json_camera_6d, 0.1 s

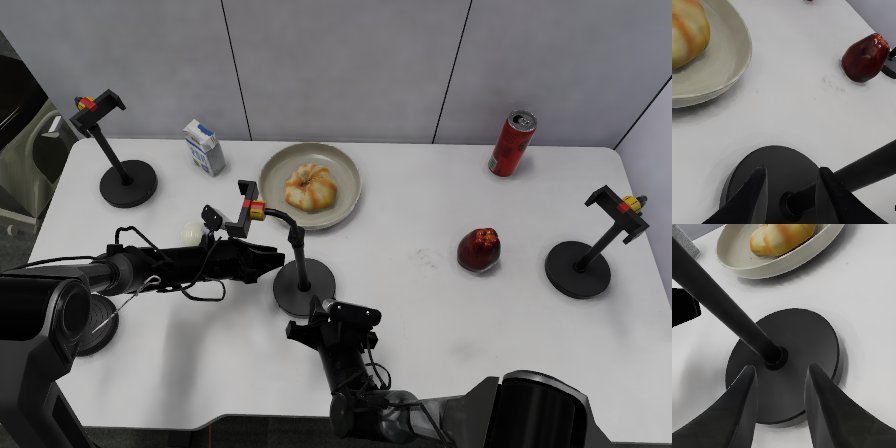R -20 132 805, -23 -50 83, 91 20 37, 22. L -107 55 842, 84 -6 54, 53 29 -79, 23. Camera 846, -1 -51 -86
{"right": {"position": [-0.020, 0.132, 0.805], "rotation": [0.357, -0.841, -0.406, 0.905, 0.204, 0.373], "gripper": 0.022}, "left": {"position": [-0.107, 0.055, 0.842], "rotation": [0.112, -0.955, -0.275, 0.533, 0.291, -0.794], "gripper": 0.023}}

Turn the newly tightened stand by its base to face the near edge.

{"right": {"position": [-0.020, 0.147, 0.813], "rotation": [0.403, -0.829, -0.388, 0.903, 0.292, 0.314], "gripper": 0.022}, "left": {"position": [-0.113, 0.055, 0.866], "rotation": [0.219, -0.930, -0.295, 0.540, 0.367, -0.757], "gripper": 0.022}}
